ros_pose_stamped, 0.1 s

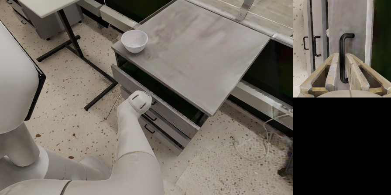R 490 29 -135, 53 32 -78, 81 6 58, 9. Camera 199 -277 577, 36 38 -85, 72 -69 0
pose: {position: {x: 0.4898, y: 0.0288, z: -0.1349}, orientation: {x: 0.611, y: 0.720, z: 0.312, w: 0.106}}
gripper: {position: 0.0090}

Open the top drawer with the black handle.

pose: {position: {x: 0.4740, y: 0.0277, z: -0.1368}, orientation: {x: 0.610, y: 0.721, z: 0.310, w: 0.106}}
gripper: {position: 0.0000}
